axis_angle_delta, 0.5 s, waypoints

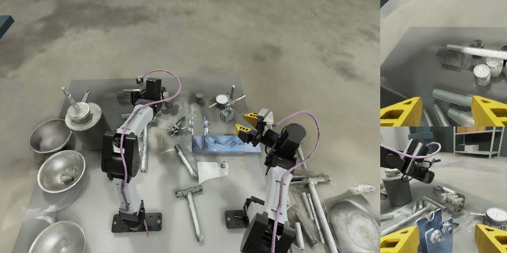R 272 -187 325, 66 75 -1, 75 -66 -1, 50. L 515 236 227, 72 52 -45, 42 -85 -31, 43. Camera -178 14 958, 57 -1 -82, -3 -100 -1

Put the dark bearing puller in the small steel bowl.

right position: 0.0 0.0 0.0; rotation: -0.45 -0.89 0.01 0.2; gripper: 5.0
left position: 0.2 -11.2 -7.8; rotation: -0.23 0.74 -0.63 43.2; gripper: 4.0
